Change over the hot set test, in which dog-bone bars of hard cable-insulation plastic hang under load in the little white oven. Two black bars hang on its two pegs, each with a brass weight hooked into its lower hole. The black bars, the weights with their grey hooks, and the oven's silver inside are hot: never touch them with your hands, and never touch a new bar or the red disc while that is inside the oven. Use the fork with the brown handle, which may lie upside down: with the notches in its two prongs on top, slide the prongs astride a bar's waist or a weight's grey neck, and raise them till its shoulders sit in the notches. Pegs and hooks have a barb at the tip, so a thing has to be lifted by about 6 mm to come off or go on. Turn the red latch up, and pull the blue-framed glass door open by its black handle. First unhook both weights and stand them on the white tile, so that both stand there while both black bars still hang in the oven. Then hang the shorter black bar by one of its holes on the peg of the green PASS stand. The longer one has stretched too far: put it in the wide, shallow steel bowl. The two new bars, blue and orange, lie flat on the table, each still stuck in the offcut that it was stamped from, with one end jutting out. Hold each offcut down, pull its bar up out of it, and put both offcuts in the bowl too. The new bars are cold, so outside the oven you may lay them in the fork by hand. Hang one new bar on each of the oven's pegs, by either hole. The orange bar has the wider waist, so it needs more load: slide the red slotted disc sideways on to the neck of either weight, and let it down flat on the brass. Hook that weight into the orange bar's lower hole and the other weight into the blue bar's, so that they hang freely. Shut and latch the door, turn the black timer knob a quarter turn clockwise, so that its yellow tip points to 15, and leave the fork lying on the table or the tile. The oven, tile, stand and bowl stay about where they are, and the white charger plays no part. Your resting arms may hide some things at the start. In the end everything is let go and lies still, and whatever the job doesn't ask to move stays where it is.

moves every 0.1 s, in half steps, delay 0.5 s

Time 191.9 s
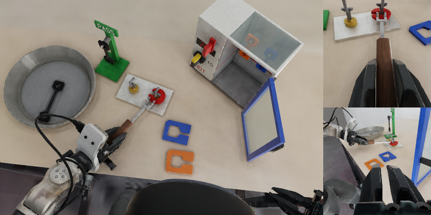C570 R553635258418511557557511581009e582599209 L475660295559542569576500435018e429626223

R522500521497510496500e499510494
R516500511498506498500e499508492
R511502504
R509500505
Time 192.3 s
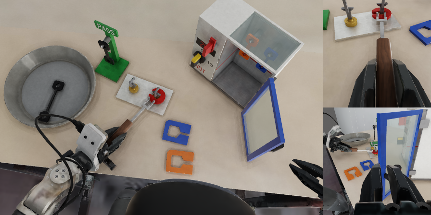C570 R561629269422508562562502578009e583599212 L475661295559542569576500435018e429626223

R509502505
R509502503
R509502503
R506500501
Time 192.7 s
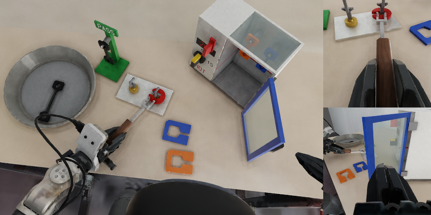C570 R563628273425508565566502575000e583601211 L475661295558542569576500435018e429626223

hold
hold
hold
hold
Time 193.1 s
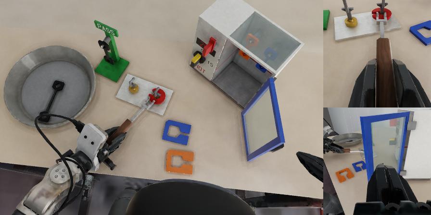C570 R564629273425509566566502575000e583601211 L475661295559542569576500435018e429626223

hold
L509500505
L516500509
L518502511
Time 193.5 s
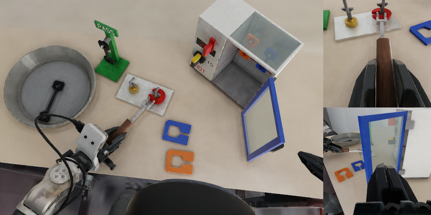C570 R565629273426509566567502575000e583601211 L475661295559542569576500435018e429626223

L515502508
L511502506
L509502507
L510502509
L510502509
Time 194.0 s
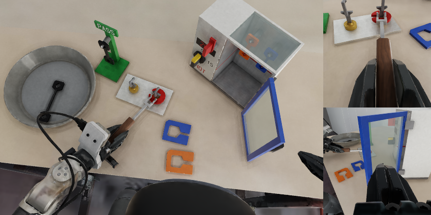C570 R565628273426509566567502574000e583601211 L476660296559541570576501435018e429627224

L508504509
L507504507
L505504503
hold
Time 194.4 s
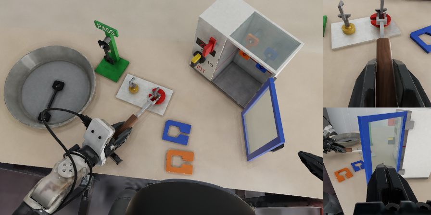C570 R565628273426509566567502574000e583601211 L479660298559542569576502435018e430628227

hold
hold
hold
hold
